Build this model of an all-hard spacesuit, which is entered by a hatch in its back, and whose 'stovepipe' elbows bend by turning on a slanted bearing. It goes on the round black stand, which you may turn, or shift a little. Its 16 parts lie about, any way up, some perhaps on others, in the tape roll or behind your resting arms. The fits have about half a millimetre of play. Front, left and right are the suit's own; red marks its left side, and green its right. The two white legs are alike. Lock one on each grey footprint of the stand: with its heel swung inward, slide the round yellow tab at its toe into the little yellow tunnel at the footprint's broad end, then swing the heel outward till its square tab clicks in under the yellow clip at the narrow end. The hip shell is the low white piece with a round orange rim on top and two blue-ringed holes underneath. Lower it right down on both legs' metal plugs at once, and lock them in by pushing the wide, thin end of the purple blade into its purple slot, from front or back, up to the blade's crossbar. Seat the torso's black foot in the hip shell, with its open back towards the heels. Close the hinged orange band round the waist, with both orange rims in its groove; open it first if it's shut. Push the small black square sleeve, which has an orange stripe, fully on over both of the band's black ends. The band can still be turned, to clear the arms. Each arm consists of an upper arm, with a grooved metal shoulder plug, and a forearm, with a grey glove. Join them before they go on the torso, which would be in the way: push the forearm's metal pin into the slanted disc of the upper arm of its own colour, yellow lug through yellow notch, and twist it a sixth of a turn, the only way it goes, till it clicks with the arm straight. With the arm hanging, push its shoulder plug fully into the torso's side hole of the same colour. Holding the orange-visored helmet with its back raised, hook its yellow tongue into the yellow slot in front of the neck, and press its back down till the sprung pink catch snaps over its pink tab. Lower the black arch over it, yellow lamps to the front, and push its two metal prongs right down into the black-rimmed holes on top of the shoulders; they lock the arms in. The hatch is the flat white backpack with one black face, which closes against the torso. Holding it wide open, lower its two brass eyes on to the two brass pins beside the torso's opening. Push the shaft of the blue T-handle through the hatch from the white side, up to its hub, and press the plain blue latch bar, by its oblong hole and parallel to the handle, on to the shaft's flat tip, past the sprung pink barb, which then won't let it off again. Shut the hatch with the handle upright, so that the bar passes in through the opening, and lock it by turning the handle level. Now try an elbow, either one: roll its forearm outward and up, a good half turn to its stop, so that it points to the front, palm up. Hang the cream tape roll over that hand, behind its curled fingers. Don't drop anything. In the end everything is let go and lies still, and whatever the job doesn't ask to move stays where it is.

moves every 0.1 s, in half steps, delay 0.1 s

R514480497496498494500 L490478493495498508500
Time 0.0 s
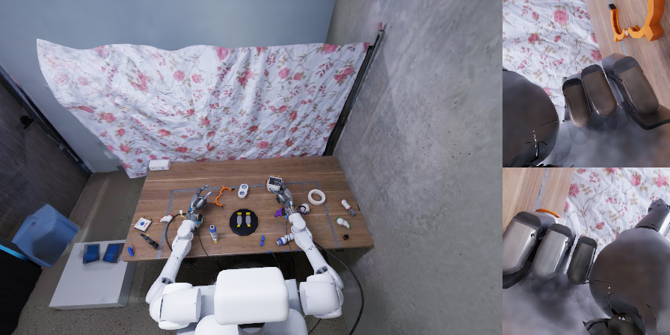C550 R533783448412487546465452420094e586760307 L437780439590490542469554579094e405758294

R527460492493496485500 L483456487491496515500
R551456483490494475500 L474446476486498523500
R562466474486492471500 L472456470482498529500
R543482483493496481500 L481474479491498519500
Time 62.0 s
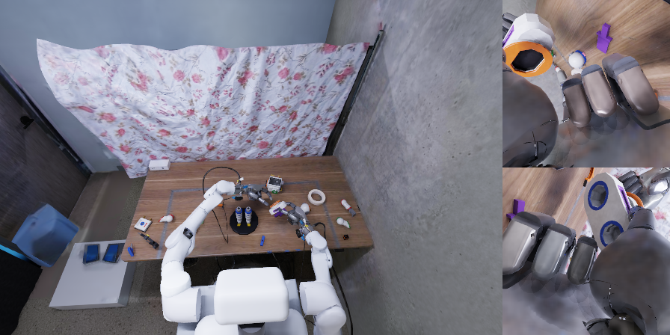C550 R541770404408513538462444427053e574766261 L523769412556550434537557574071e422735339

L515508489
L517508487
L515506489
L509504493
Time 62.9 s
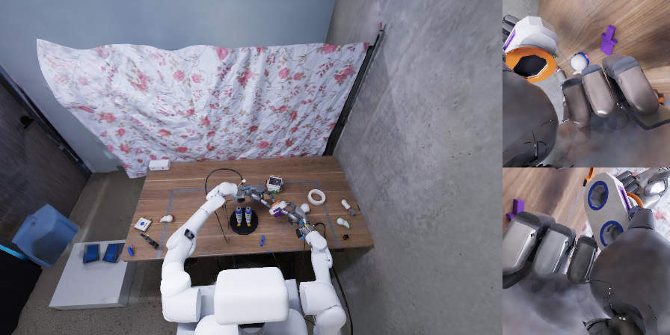C550 R541770404408513538462444427053e574766261 L526770410556550433537557573071e423737339

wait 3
L509510489498498498500
L517518479
L518520475
L513516481
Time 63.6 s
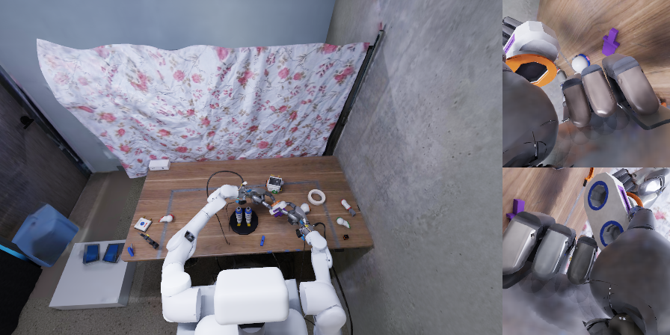C550 R541770404408513538462444427053e574766261 L529773407557548434537557573071e423739337

L509510485
L509508487
L507508488
L505506492
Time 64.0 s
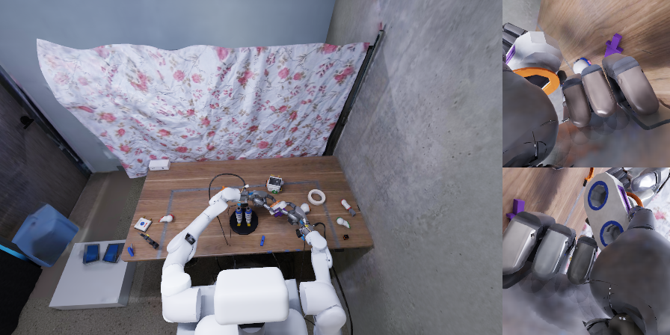C550 R541770404408513538462444427053e574766261 L531775405557548433537557573071e423740336

L504504494
L504504494
L506500496500498500486
L506498500498500500486
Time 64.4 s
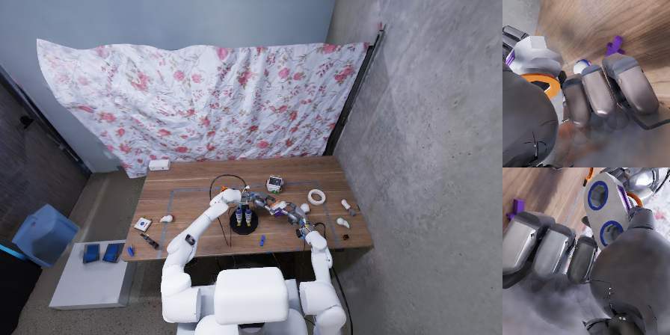C550 R541770404408513538462444427053e574766261 L532776404557548434536557573065e423741335

L502496500500500500485
L502494502500500500491
L500496502500500500460
L498498502500500500460
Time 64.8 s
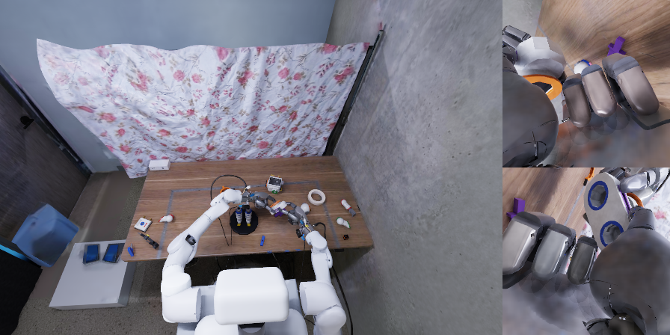C550 R542770404408513538462444427053e574766261 L533776404557548433537558573053e424741335

L498498502500500500460
hold
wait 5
R500500500500500500514
R500500500500500500507
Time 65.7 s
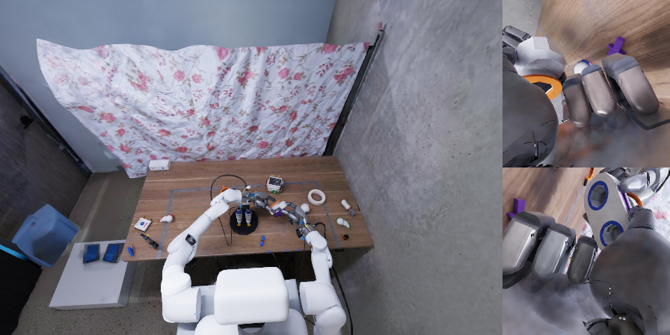C550 R542770404408513538462444427053e574766261 L533776404557548433537558573053e424741335

R500502496500500500520
R498504494500500500516
R517504491500502500508
R533504488
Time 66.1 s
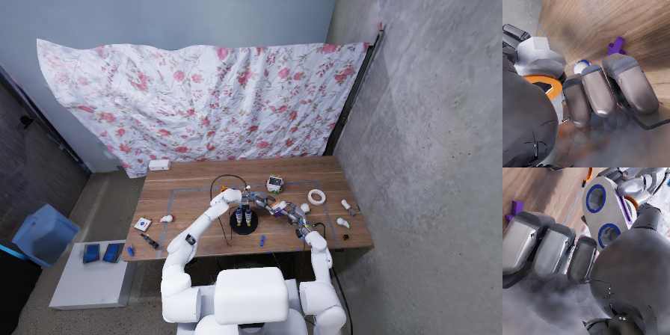C550 R541769403408512537463444426070e574765260 L532775404557548433537558573053e423741335

R541502489
R537502490
R531502492
R522504498
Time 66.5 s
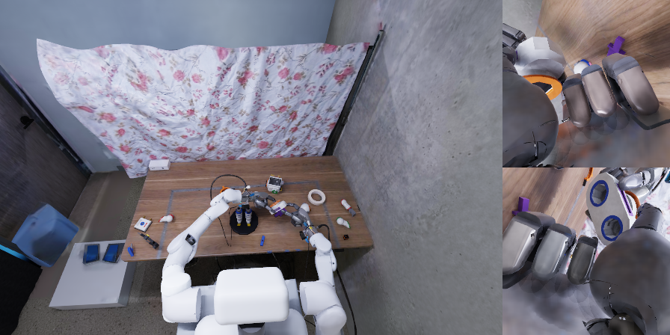C550 R547769400408512537463443426071e575764258 L532775404557548433536558573053e423741335

R520504497
R520504495
R522506496
R522506496
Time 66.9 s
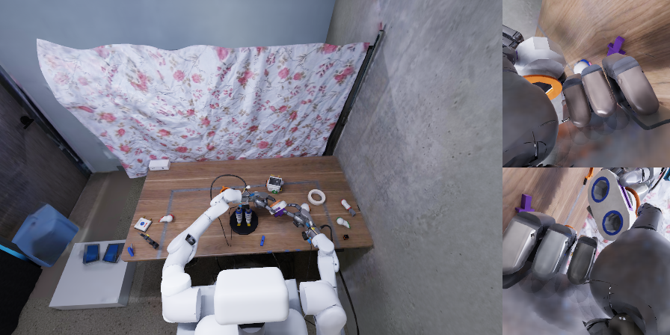C550 R549768400408512537463444426071e576764258 L532775404557548433536558573053e423741335

R522506496
R518506497
R512506501
R508506501
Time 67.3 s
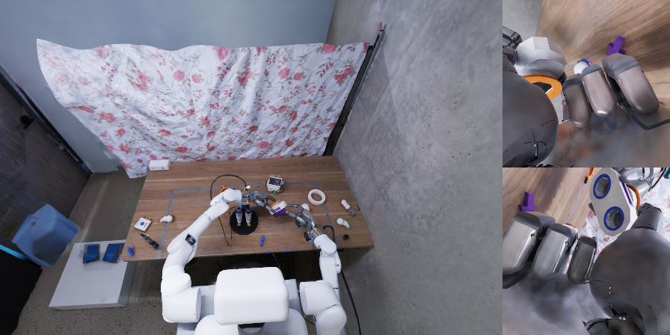C550 R551768399408512538463444426071e577764257 L532775404557548433537558573053e423741335

R508506501
R508508501
R508508501
R506506500
R504504500
hold
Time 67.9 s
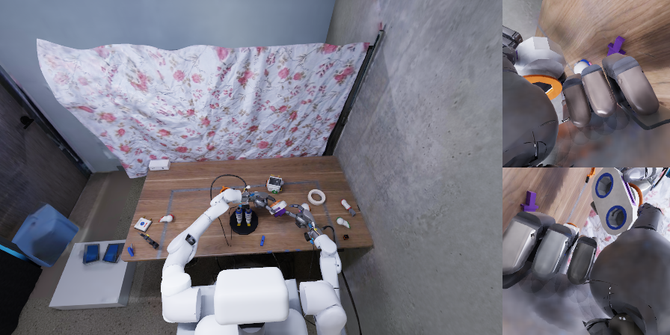C550 R551769399408512538462444427071e577763257 L532775404557548433537558573053e423741335

hold
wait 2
R519492493500494496500 L478496502511498511490
R537486486501488492500 L454490505521496519490
R528480496503480484500 L444484502524496524490
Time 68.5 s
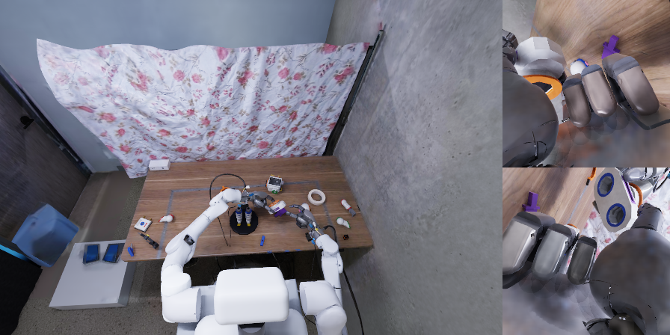C550 R554768397407515534464444425071e581762259 L528775405555557438531555578053e419740334

R508478507503474480500 L446484500526498524490
R491472515505470480500 L446482500526498524490
R487472517505470480500 L444484500524496526490
R485472517503470480500 L440484500524496526490
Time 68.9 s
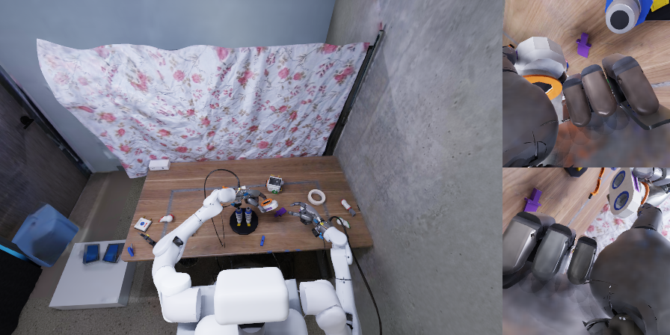C550 R554764398405527515473450418071e593759267 L515773406544576452519545588053e408736331

R483472517503470480500 L440482500526498524490
R483472517505470480500 L438484502526498524490
R483474517505470480500 L438484502524498524490
R483474517503470480500 L438486500524496526490
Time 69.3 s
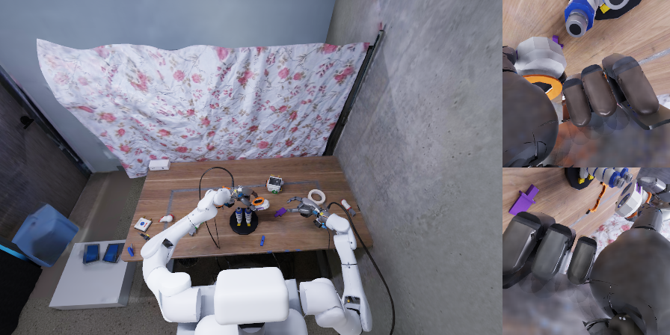C550 R550760400408540495485455412071e603753280 L502770408531590469510530595053e398731328

R483474517503470480500 L440486500524496526490
R489482511503482488500 L444488496522498524490
R495490508502494496500 L446490498522498524490
L468496498513498515490
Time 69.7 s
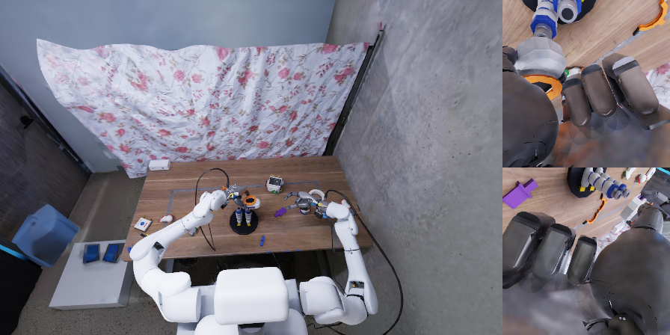C550 R549757402414548484493457410071e608748290 L489767409514598488502512599053e391726324

L474506494511498513490
L468514498513498515490
L470516496511498515490
L482514495507500509490
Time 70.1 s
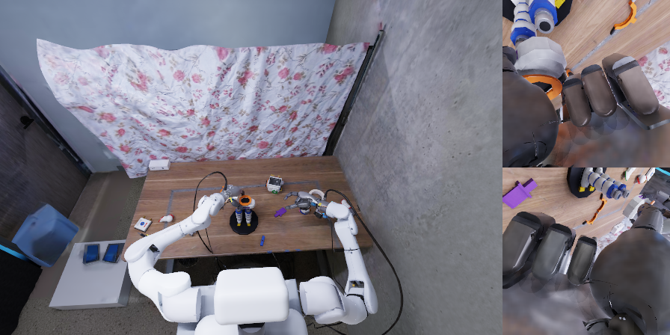C550 R548756402414548484493457410071e608748290 L483768409505600497500503600053e389725322

L492518493
L494522498502500504490
L494524498
L496522496
